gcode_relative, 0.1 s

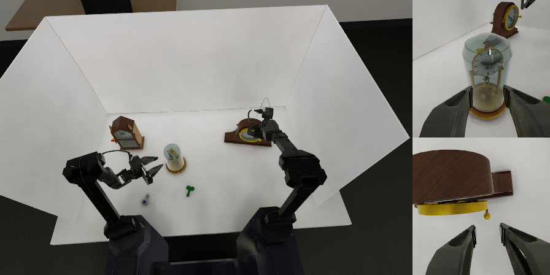R 403 -313 160, 32 -9 -94, -25 -97 1, 29. L 313 193 132, 54 -80 -26, -83 -55 -2, 39. Camera -163 -31 1092, 53 -1 -85, -6 -100 -2

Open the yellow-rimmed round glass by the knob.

T1 G91 G1 X0.3 Y0.0 Z0.3 A0.0 B0.0 C0.0 S27.6
